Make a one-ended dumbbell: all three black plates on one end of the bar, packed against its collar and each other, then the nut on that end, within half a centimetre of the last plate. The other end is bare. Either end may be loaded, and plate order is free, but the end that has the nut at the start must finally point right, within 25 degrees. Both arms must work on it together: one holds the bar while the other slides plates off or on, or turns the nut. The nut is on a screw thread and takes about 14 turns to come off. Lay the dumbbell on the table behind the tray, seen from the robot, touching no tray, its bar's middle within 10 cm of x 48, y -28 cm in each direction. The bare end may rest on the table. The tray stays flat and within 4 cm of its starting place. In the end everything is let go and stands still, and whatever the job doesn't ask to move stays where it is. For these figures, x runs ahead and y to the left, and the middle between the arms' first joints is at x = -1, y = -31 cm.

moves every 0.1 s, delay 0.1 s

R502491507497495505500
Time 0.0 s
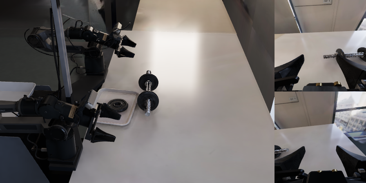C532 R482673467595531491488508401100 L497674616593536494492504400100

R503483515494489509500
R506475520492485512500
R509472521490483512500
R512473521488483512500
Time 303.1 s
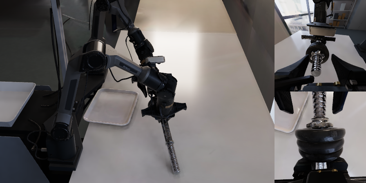C532 R523693505501589545599492513022 L518676523515539409401500483069

R504493503 L497491532
R509496507500501498490 L491489531
R514498511497501497490 L486486532
R515498511497501496490 L487488527
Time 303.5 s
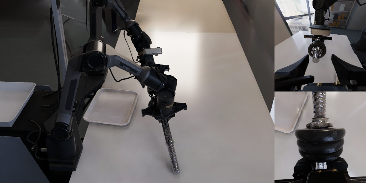C532 R524694506501590544599492513022 L514670533516539409401500483069

R517503511495502495490 L483487524
R518507510493502495490 L478485523
R516506507493502495490 L481488519
R518509506492502494490 L479487519
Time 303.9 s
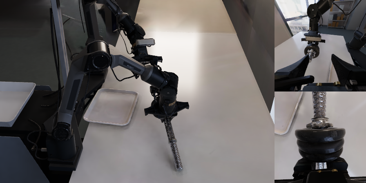C532 R527698509502593538599492513022 L507664539515539409401500484069

R521511506491502493490 L477486521
R521508506492502493490 L481489518500498502500
R523509507493502492490 L490495511500498502500
R525512508493502492490 L498501506500498502500
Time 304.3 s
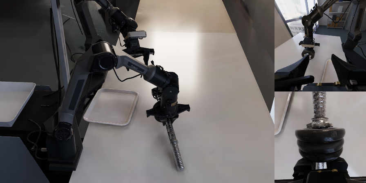C532 R529703511502596529599494512022 L500659544515539409401501484069

R529511511495503491490 L502503505500497502500
R533511514496504491490 L503504504500497502500
R537503518498506490490 L504504504500498502500
R539498521499508490490 L505504504
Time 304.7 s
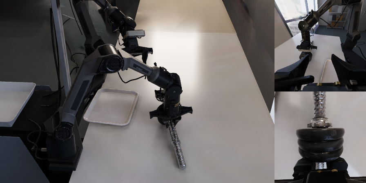C532 R534707515505597526599493508022 L499659544515539409401500483069

R536498527498510490490 L504503503
R531499531497510491490 L502503501
R525499536497507491490 L501503501
R520499541498503491490 L501502500
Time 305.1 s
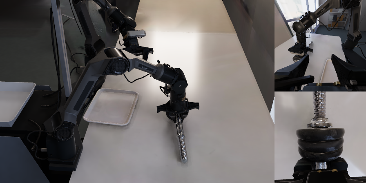C532 R542707524511597523599490496022 L500659545516539409402500482069

R515499542498501492490
R512499540498499492490
R511500528498499492490
R512500523498498492490
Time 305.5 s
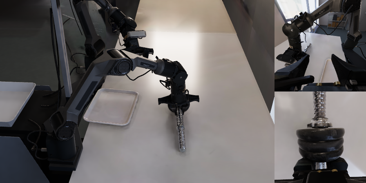C532 R543707537513597523599488494022 L500660545516539409402499482069

R512500521497498492490
R514500517497499492490
R515501515498499491490
R515502514498498491490
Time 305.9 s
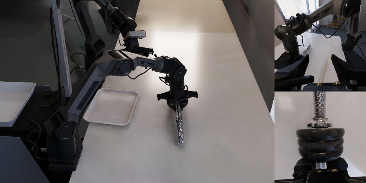C532 R543707542512597522599489494022 L500660545516539409402499482069

R515503513498498491490
R515503511498498491490
R514506508498498491490
R513510505498498491490
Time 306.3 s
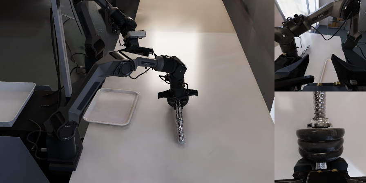C532 R544707545513597522599488494022 L500660545516539409402499482069

R513512504498498491490
R513514503498498491490
R513513503498498491490
R513513503498498491490
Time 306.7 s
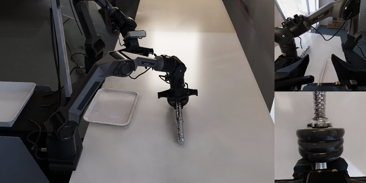C532 R544707545514597522599487493022 L500660545516539409402499482069

R512513502498498492490
R512514501498498492490
R512513501498498492490
R512513501498498492490
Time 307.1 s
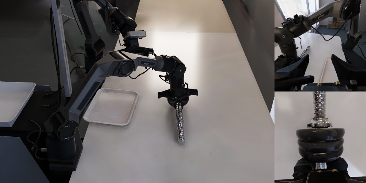C532 R544707546514596522599487494022 L500660545516539409402499482069

R511512501498498493490
R509512500498498495490
R507511498498499497490
R504511498
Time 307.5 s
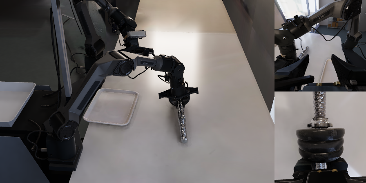C532 R546707547520595522598481496022 L500660545516539409402499482069

R502511497
R501510498
R501510498
R500509497
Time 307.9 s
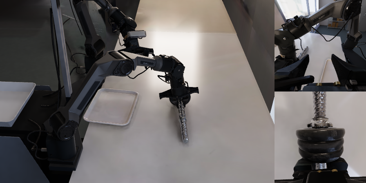C532 R547707548521595523598479496022 L500660545516539409402499482069

R499508497
R498509497
R498508497
R499505498
R499503499
R499503499499500501514
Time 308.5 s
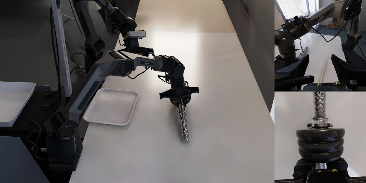C532 R548707548522595523598478496022 L500660545516539409402499482069

R498503498499500502507
R496503498499500502505
R492506497499500504500
R492507496499500504500
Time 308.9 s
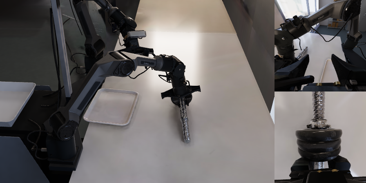C532 R549706548525594523597476496030 L500660545516539409402499482069

R491508496498500504500
R491507496499500504500
R492507496499500504500
R492506497499500504500
R494506497498500503500
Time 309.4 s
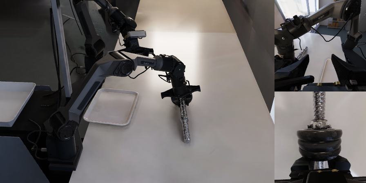C532 R549706548524594523597476496030 L500660545516539409402499482069

R494506496498500503500
R495505497499500503516
R496504498499500502516
R498502499499500501508
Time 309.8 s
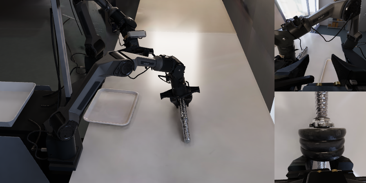C532 R548707548522595523597478496045 L500660545516539409402499482069

hold
hold
hold
R498490497500500500524
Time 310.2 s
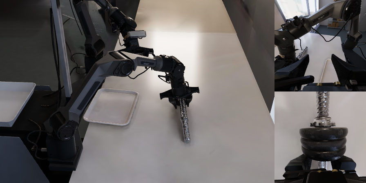C532 R547707548522595522598479496045 L500660545516539409402499482069

R495480495500500500524
R493471493500500500512
R493466492
R491463489
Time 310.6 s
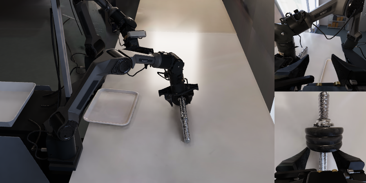C532 R545700547521595522598479497069 L500660545516539409402499482069

R488462486
R483459482
R480457481
R487471486
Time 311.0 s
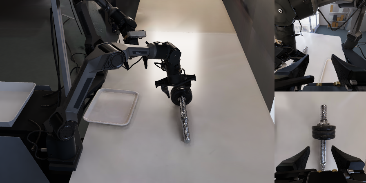C532 R540686543521595523598479497069 L500660545516539409402499482069

R495485492
R499496495
R500500496
R501500496
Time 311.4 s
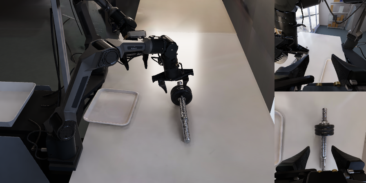C532 R538683542521595523598479497069 L500660545516539409402499482069

R502499497
R502498497
R501498498
hold
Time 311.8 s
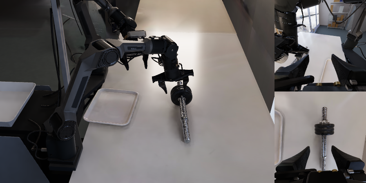C532 R538683541521595523598479496069 L500660545516539409402499482069

hold
hold
hold
hold
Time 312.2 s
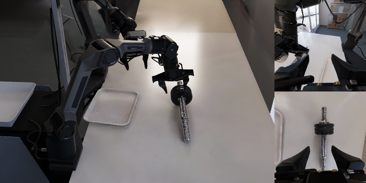C532 R538683541521595523598479496069 L500660545516539409402499482069

hold
hold
hold
hold
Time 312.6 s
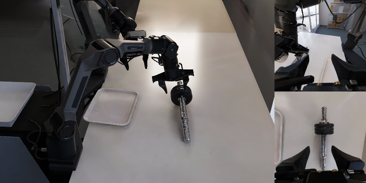C532 R538683541521595523598479496069 L500660545516539409402499482069

hold
hold
hold
hold
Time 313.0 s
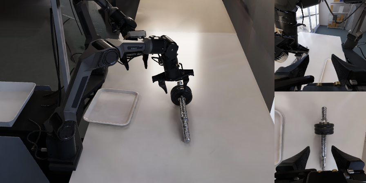C532 R538683541521595523598479496069 L500660545516539409402499482069

hold
hold
hold
hold
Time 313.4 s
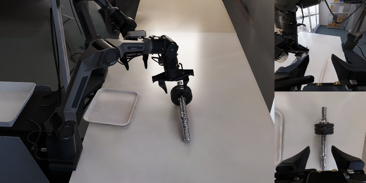C532 R538683541521595523598479496069 L500660545516539409402499482069

done
